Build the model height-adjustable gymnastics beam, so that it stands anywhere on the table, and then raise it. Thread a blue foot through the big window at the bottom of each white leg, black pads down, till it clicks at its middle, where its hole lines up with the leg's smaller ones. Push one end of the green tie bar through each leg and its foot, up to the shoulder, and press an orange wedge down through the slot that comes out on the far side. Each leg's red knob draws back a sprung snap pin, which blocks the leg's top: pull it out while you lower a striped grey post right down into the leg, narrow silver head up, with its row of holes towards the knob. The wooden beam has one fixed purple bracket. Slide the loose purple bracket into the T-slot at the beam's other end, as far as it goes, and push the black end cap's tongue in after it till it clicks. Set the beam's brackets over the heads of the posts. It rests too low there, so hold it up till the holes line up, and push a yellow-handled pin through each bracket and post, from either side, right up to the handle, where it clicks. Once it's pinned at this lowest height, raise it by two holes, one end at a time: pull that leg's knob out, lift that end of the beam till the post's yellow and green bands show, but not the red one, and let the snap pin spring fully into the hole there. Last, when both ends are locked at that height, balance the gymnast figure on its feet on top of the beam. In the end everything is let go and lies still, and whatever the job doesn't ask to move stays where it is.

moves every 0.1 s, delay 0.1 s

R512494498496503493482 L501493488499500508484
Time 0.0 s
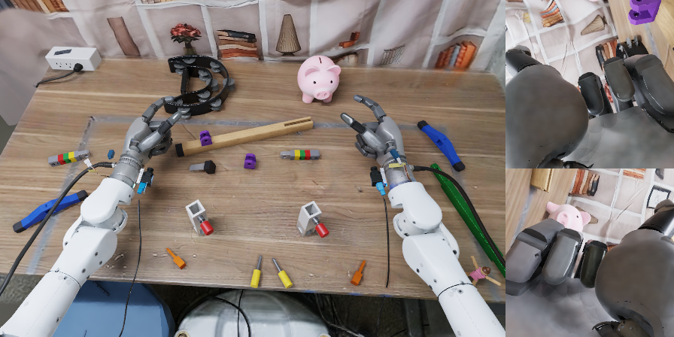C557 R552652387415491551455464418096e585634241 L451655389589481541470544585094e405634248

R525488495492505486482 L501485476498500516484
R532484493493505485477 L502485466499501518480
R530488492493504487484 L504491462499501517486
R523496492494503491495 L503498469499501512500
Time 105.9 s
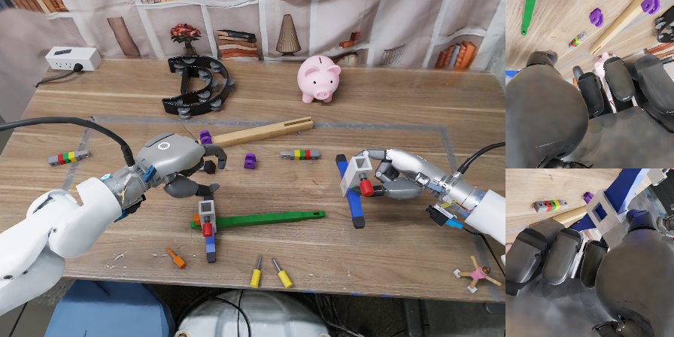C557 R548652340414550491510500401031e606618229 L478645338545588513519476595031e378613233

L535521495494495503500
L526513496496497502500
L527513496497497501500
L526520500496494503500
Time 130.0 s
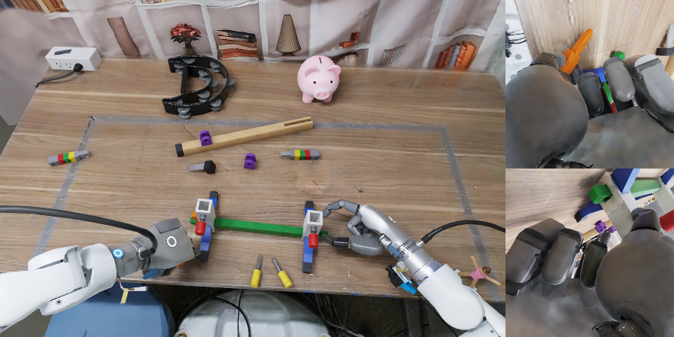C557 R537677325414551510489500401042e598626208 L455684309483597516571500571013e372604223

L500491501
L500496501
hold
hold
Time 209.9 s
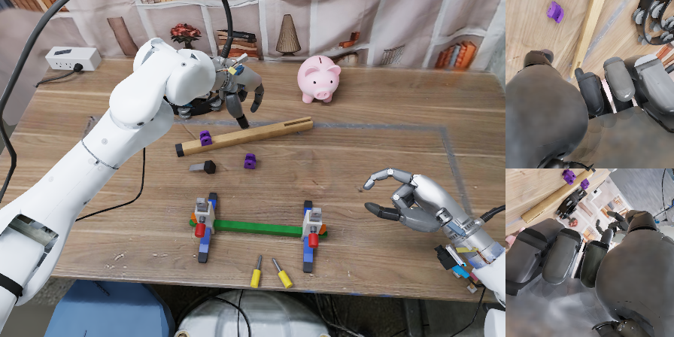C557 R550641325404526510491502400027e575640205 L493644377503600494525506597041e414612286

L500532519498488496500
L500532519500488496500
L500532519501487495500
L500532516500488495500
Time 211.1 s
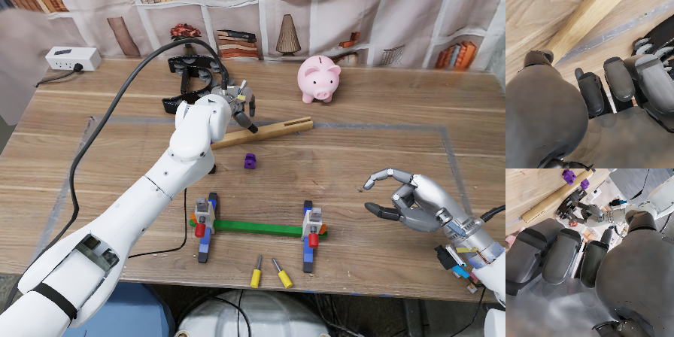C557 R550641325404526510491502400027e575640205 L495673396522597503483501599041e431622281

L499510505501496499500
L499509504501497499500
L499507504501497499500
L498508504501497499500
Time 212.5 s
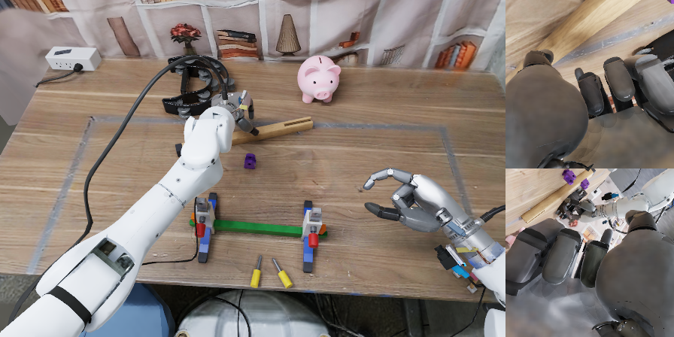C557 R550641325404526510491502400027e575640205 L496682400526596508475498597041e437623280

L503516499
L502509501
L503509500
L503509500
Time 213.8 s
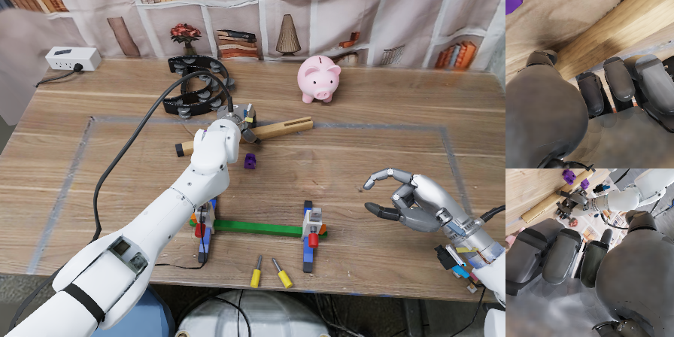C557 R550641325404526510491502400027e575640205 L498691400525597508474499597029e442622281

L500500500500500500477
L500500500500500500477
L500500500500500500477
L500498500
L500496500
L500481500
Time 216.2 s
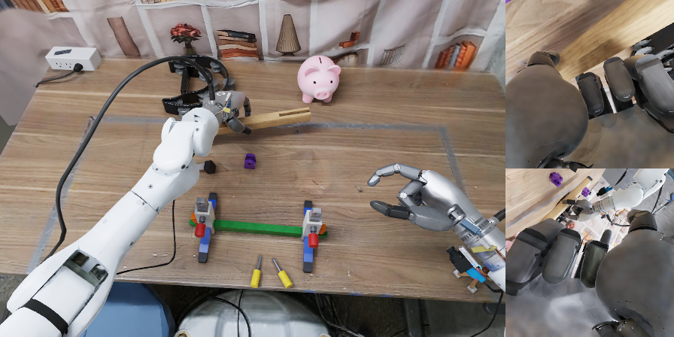C557 R548630321403522506491491401033e577637198 L493674396532594509488494599026e425626275

R475479490485497507507 L472477480504512488490
R474488494486497506505 L473478480502510489490
R479494497489498505500 L481483484501507491490
R477497500489498505500 L481484484499506490490
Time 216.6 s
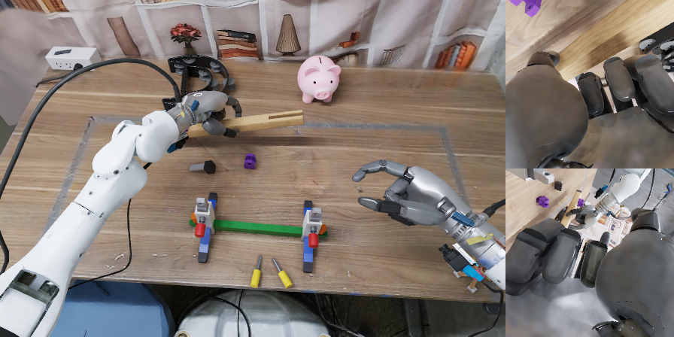C557 R540624319401512500496470405040e579635196 L485666388548587505503492600026e410626268

R473499502487498505500e507499508 L481482479497507488490
R475498502490498505500e506500509 L480485483497505490490
R472501503489498505500 L481486483495503490490
R467504507487497506500 L482484478493503488490
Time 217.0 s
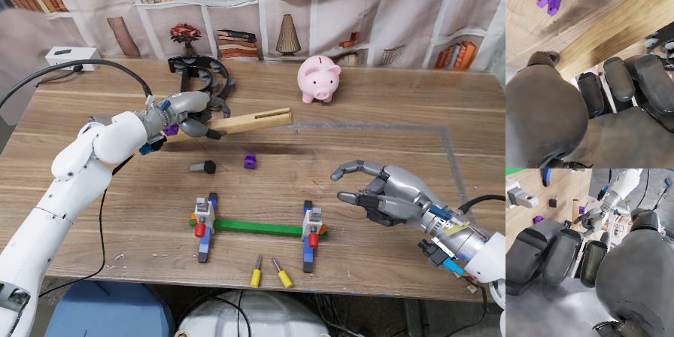C557 R531624320400504497501454411040e580636199 L478658380562579497511495599026e403625265

R469502505490497505500 L483487483494502490490
R470503506491498505500 L486489486495502491490
R467506508490498505500 L489489484493501490490
R463507509489497505500 L486489483492501490490
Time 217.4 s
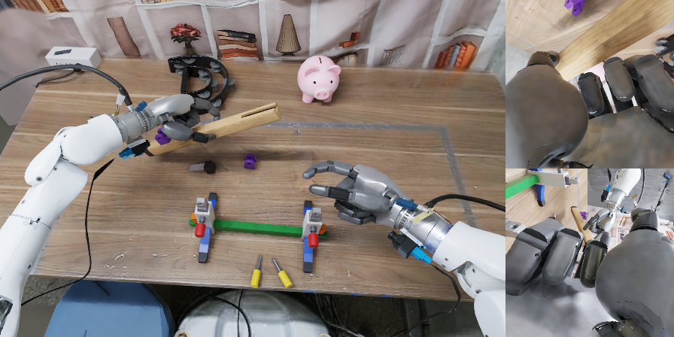C557 R519626324400495495507441419040e579638206 L473652373572568487515503599026e400625261

R476504506493498504500 L491493489495501494490
R477505507494499504500 L492493491496499494490
R471510511493499504500 L492491486493499492490
R464510511492498504500 L490491483492500491490
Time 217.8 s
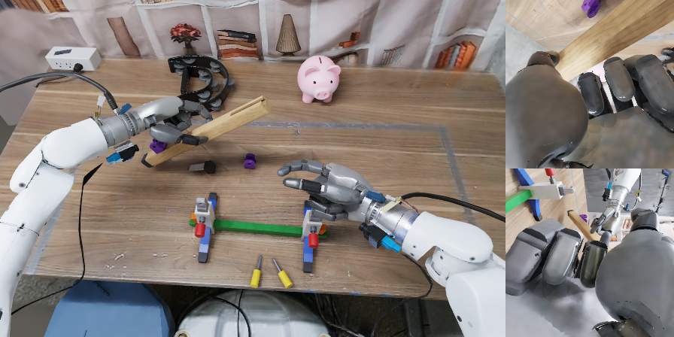C557 R509629328401489494512433426040e575641213 L469649368579558481516510598026e398625258

R475506507495499503500 L492492489495500494490
R476506507496499503500 L493493490494499494490
R471510511495499503500 L493491487492498492490
R465511512494498503500 L492491485492498491490
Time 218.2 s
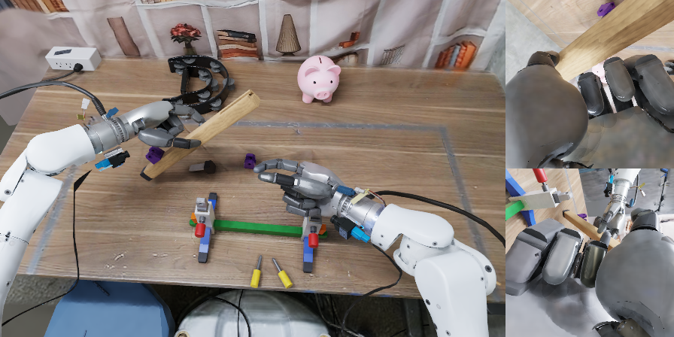C557 R498632332401484494515428432040e569643219 L467645363585548476517519597026e396626254

R475508507496499502500 L494494489494499494490
R477507507497499502500 L494493487492497493490e492499485
R474510510496499502500 L492488482488496489490
R481506507497499501500 L492489478486495488490
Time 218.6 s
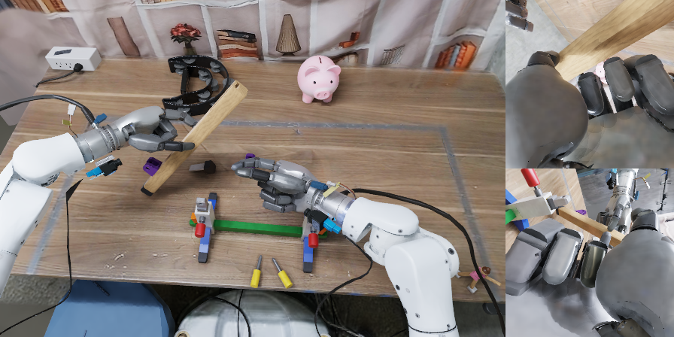C557 R488636336402481494518425436040e563644225 L464642358590535474516529594026e393626248

R492502502 L493489479486494488490
L494489480487493488490
L495490481487492489490
L497490482487492489490
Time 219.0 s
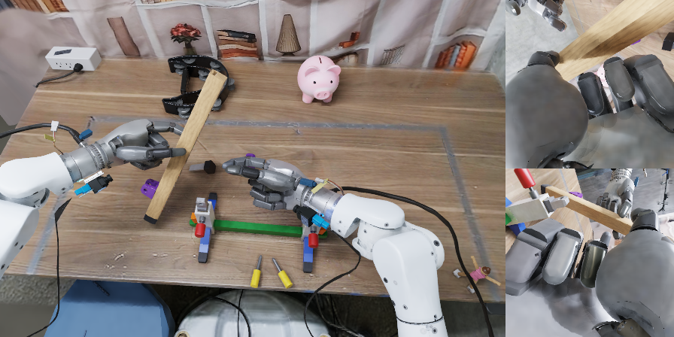C557 R484637337402481494519424438040e561645227 L461637350597514478513546588026e391627237

L498490482487491489490
L499491484488489489490
L501491485488489490490
L504492486489488490490
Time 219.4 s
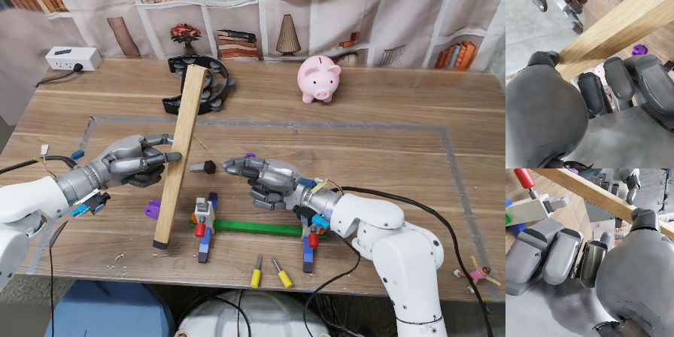C557 R484637337402480494519424438040e561645227 L461634344600496492509561579026e392630225

L505492488490487491490
Re505499500 L508494490490486492490
Re505499500 L510494493491485493490
L515494497494484495490
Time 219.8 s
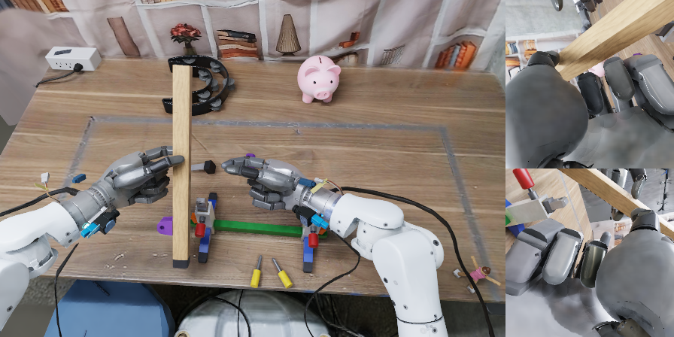C557 R484637337402480494519424438040e561645227 L463633341598485514501572569026e400634215

L517496500496485497490
L516496499497491497490
L514497500499494499490
L511499503500494500490e510503497
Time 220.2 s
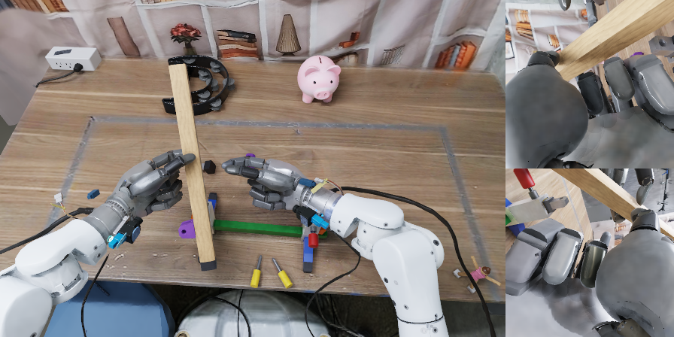C557 R484637337402480494519424438040e562645228 L467632342593484533490576564026e412639209

L512499502500496500490e508502498
L511499501500497500490
L510499502500496500490
L510499502500496500490
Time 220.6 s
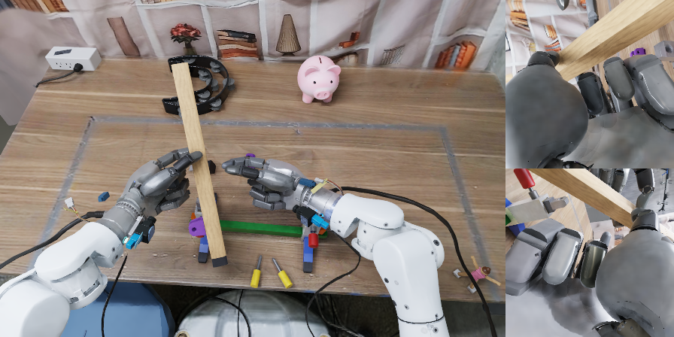C557 R484637337402480494519424438040e562644228 L470632343590486541483576562026e416641208

L510498502500497499490
L507497501
L504497500
L501497500
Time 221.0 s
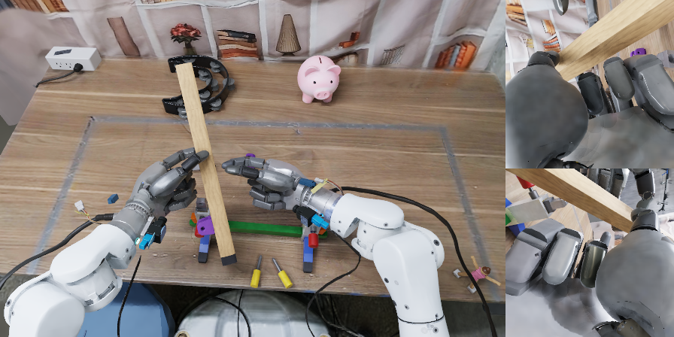C557 R484637337402480494519424438040e562644228 L472633343589487544481577561026e420642208

L501497500
L501497500
L501498500
L501498500
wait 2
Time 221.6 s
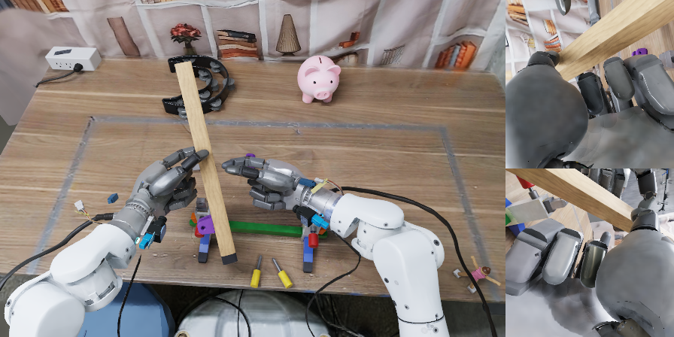C557 R484637337402480494519424438040e562645228 L473632344589486544481577562026e420642208

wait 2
R492501499
R486501499501499499500
R484500498
R487500499501499499500
R489501499
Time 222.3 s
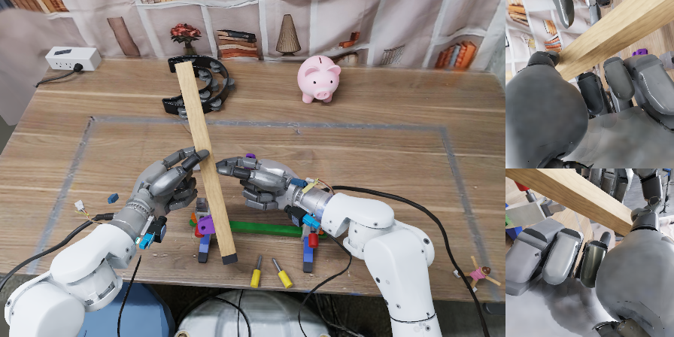C557 R480638337402482493519424437040e561645228 L473632343589486544482577562026e420642208

R494500499
R495500499
R494500500
R491500499
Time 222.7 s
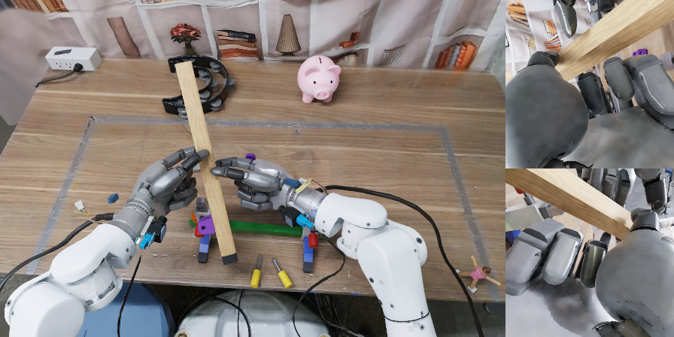C557 R477638337402482492518424437040e559645229 L473632343589486544482577562026e420642208

R491500499
R494500499
R498500500500499500489
R500500500500500500489
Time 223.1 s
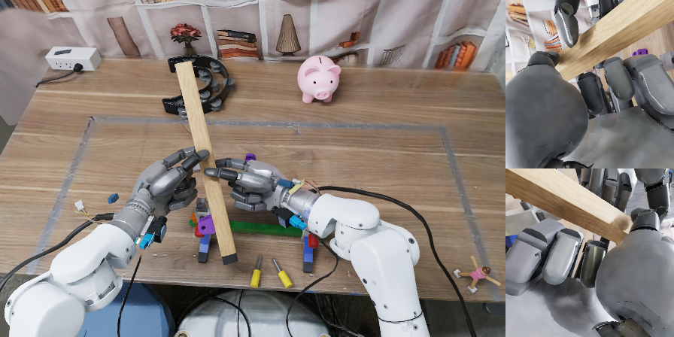C557 R475638337402482492519424437039e558645229 L473632343589486544482577562026e420642208

hold
hold
hold
hold
R500500500500500500469
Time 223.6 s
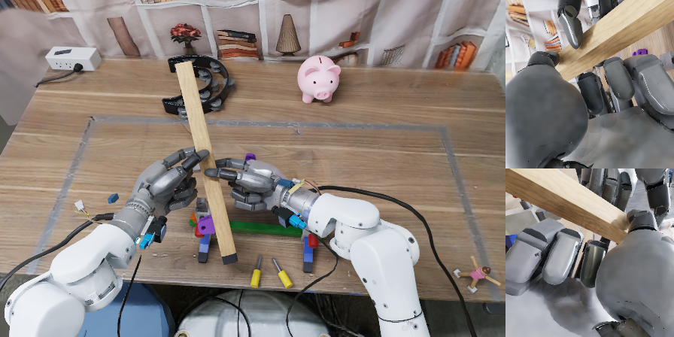C557 R475638337402482492519424437032e558645229 L473632343589486544482577562026e420642208

R500500500500500500469
R500500500500500500476
R500500500500500500476
R500500500500500500476
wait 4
L500500500500500500518
L500500500500500500518
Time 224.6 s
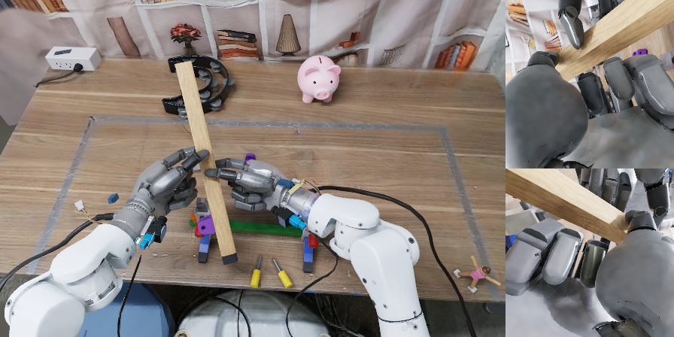C557 R475638337402482492519424437027e558645229 L473632343589486544482577562026e420642208

L500500500500500500515
L499503500
L499503500
L499503500
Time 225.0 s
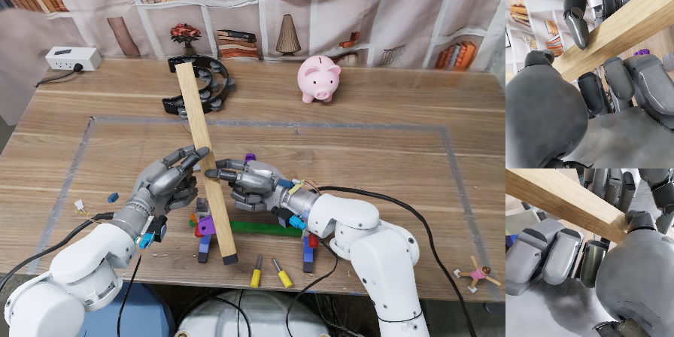C557 R475638337402483492519424437027e558645229 L473631344589485544482576562038e420642208

L499503500
L498501500
L497500500
L489496501
L483493502
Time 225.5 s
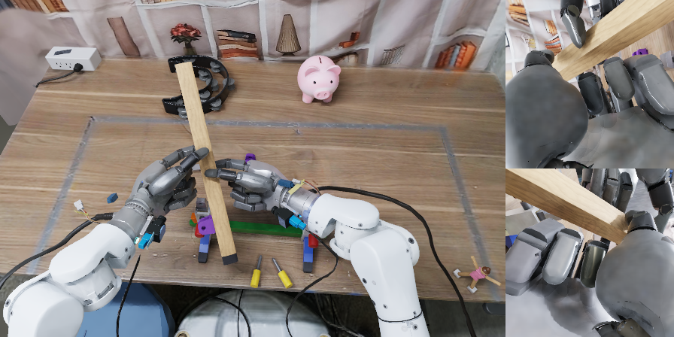C557 R475638337402482492519424437027e558645229 L472632343589486544482577561038e419642208

L480492504
L484493503
L489495502
L491496502
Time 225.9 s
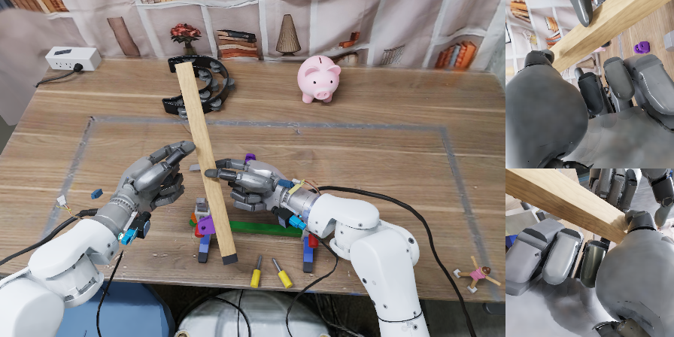C557 R475638337402482492519424437027e558645229 L466630344589486544482577561038e417641209

L492496501
L491497501
L492497501
L492497502
